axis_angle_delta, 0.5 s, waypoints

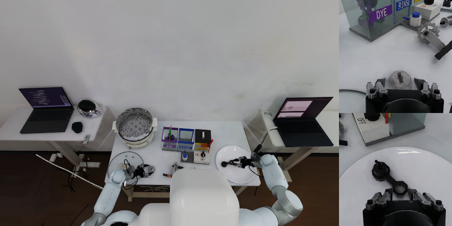R 508 -449 25, 33 55 -77, 86 -51 0, 34. L 455 201 16, 43 -64 -64, -83 -55 -1, 68. Camera -68 36 1339, 64 1 -77, 1 -100 -1

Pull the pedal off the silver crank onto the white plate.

right position: -0.2 0.0 -0.4; rotation: -0.01 1.00 -0.02 0.5; gripper: 4.7
left position: 0.0 0.0 0.0; rotation: -0.18 0.90 0.39 0.1; gripper: 6.9
